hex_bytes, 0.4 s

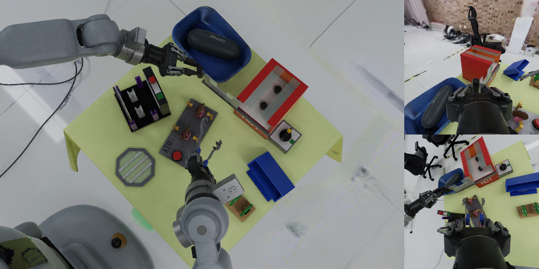R -3 1191 204, -2 83 56, 50 49 -71, 44. L -7 1268 469, 84 53 -10, -12 0 -99, 19. Camera 1448, 0 98 22, 100 0 0

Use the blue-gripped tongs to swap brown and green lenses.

88A90575F80376343E962800800800800800800E01
